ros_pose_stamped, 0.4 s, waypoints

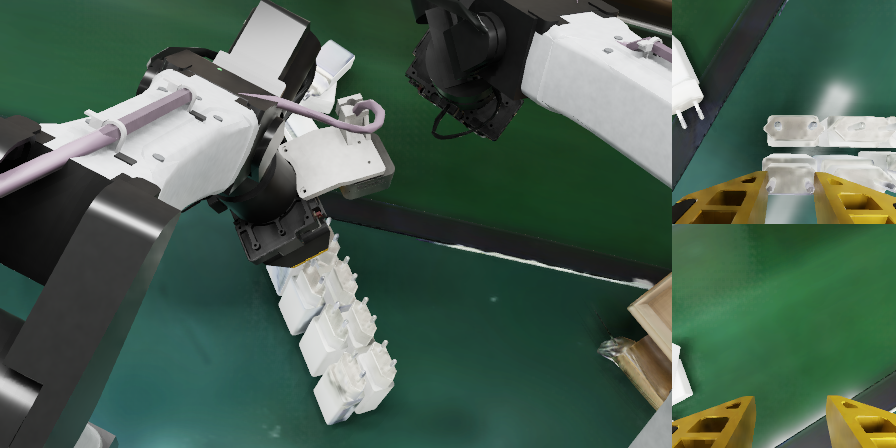R 416 -87 161, 62 -34 -71, -49 -87 0, 34. L 263 49 97, 26 -52 -81, -89 -46 0, 21. Camera -173 159 704, 58 -18 -79, 6 -96 27
right_pose: {position: {x: 0.4163, y: -0.0867, z: 0.1610}, orientation: {x: 0.895, y: -0.232, z: 0.370, w: 0.095}}
right_gripper: {position: 0.0343}
left_pose: {position: {x: 0.2626, y: 0.0492, z: 0.0969}, orientation: {x: 0.813, y: -0.496, z: 0.260, w: 0.161}}
left_gripper: {position: 0.0212}

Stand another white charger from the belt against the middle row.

right_pose: {position: {x: 0.4161, y: -0.0870, z: 0.1605}, orientation: {x: 0.894, y: -0.232, z: 0.370, w: 0.096}}
right_gripper: {position: 0.0342}
left_pose: {position: {x: 0.2634, y: 0.0501, z: 0.0968}, orientation: {x: 0.812, y: -0.499, z: 0.257, w: 0.156}}
left_gripper: {position: 0.0000}
